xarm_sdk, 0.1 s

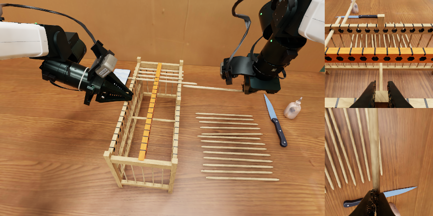R 411 -249 177, 28 -3 -96, 96 -5 28, 5. L 351 79 187, -3 -91 -41, -100 4 0, 12. Camera 23 -31 523, 66 3 -75, 7 -100 2
right.set_servo_cartesian([411.3, -249.2, 176.9, 163.6, 0.8, 86.8])
right.set_gripper_position(42)
left.set_servo_cartesian([351.2, 79.3, 186.9, 180.0, -66.0, -92.1])
left.set_gripper_position(105)

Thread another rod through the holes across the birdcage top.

right.set_servo_cartesian([410.6, -236.8, 177.0, 163.6, 0.8, 87.7])
right.set_gripper_position(0)
left.set_servo_cartesian([351.6, 80.2, 180.1, 177.6, -65.2, -90.3])
left.set_gripper_position(0)
